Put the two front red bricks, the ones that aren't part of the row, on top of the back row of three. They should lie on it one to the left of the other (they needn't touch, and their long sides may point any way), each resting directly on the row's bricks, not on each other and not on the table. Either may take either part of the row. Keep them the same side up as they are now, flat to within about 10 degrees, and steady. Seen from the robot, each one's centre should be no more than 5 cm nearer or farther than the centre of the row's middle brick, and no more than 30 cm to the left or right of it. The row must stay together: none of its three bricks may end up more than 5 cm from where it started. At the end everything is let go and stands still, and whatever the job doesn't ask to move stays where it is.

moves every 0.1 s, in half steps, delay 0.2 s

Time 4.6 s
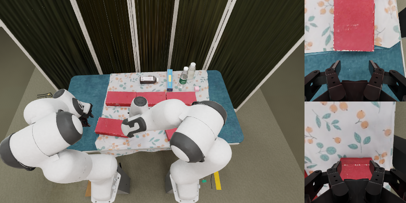C558 R467758363481598503487500401060e536619300 L393756371520598497489499401059e418617293

R493510499 L495516506
R493508499 L495516506
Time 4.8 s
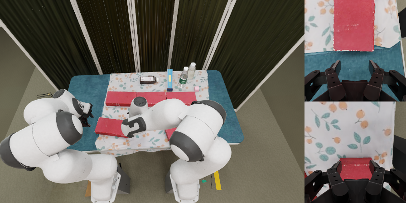C558 R467759363481598503487500401060e536619300 L393756371520598497489499401059e418617293

R493508499 L496514505
R493508499 L498512503
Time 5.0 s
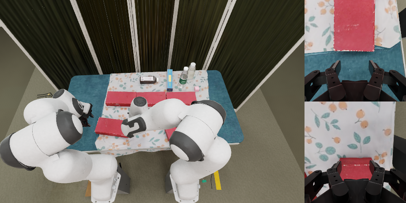C558 R467759363481598503487500401060e536619300 L393757371520598497488500401059e417617293

R493510499 L499506502
R493510499
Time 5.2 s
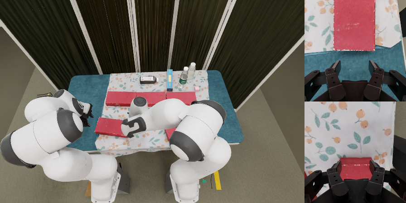C558 R467759363481598503487500401060e536619300 L393758371520598497488499401059e417618295

R494510498
R494508498
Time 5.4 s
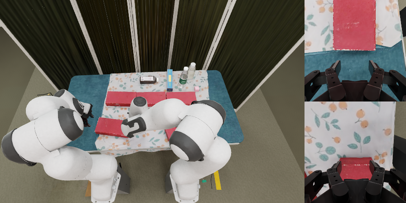C558 R467759363481598503487500401060e536619300 L392759372520598496488499401059e417618296

R496506499
R496506499
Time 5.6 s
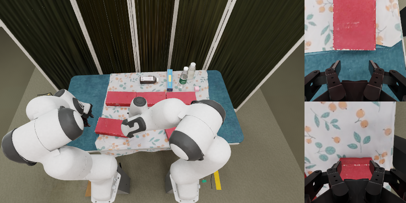C558 R467759363481598502487500401060e536619301 L392759372520598496488499401059e417618296

R496506499
R496506499
R496506499
R496506499
R496506499
R496504499
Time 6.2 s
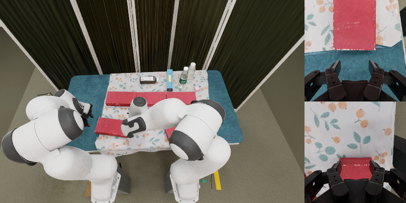C558 R466759363481598502487500401060e536619301 L392759372520598496488499401059e417618296

hold
hold
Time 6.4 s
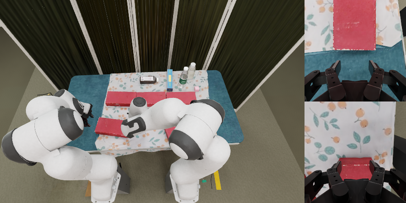C558 R466760363481598502487500401060e536620302 L392759372520598496488499401059e417618296

hold
hold
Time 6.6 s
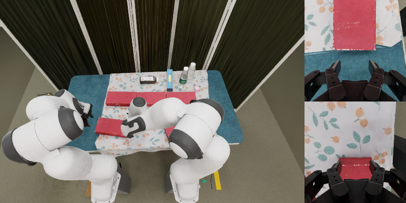C558 R466760363481598502487500401060e535620302 L392759372520598496488499401059e417618296

hold
R502522501 L503520500
R504544501 L504544501
R504572501 L501572498
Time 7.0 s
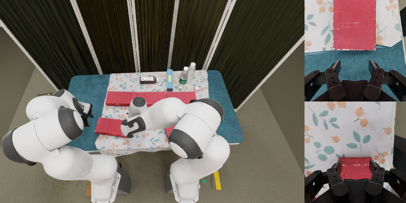C558 R466760363481598502487500401060e535620302 L393759372520598497488499401059e417618296

R507594498 L498598493
R507596498 L493606489493502505500
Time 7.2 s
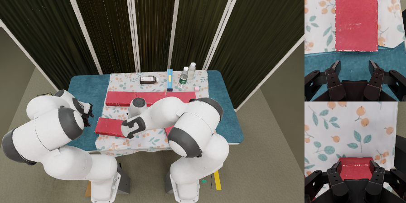C558 R465762364480598503487500401060e534620305 L393760373522598499488502401059e417618298

R508590499 L490604490492502507500
R499564502 L501582493492502507500
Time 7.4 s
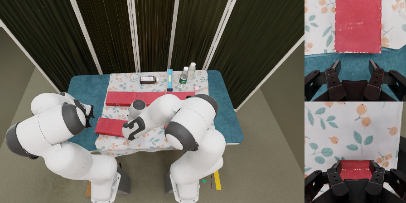C558 R465768363480598503487501401060e532623310 L394765373523597500489503401059e418619303

R487540507 L511558499493502505500
R473518512 L523536503495502503500
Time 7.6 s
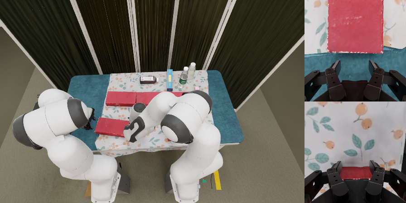C558 R466775362480598502487500401060e530625317 L394771371522598500489502401059e418620310

R466504514 L532520505
R463496514 L536512503
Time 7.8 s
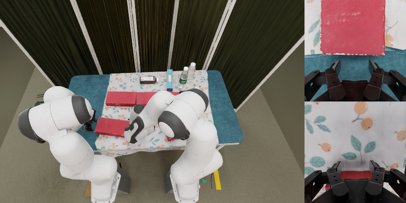C558 R465778362481598502487499401060e528628320 L394775371521598498489501401059e419622314

R466496514 L538510497
R476492511 L533506493
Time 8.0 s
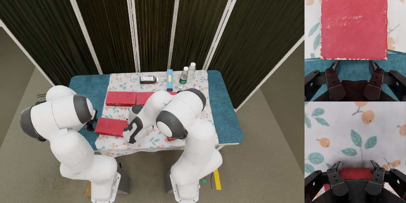C558 R462779363480598502487499401060e526628321 L396776371521598498488501401059e420622315

R477488507 L537502489
R476474504 L537488489
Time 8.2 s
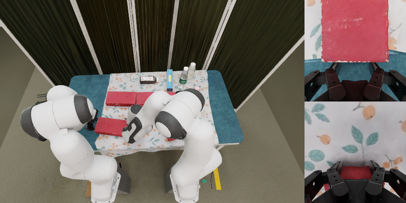C558 R461779364480598503486500401060e525629321 L397776372520598499487501401059e420622315

R476460504 L537472489494498498500
R478430503 L537444489494498498500
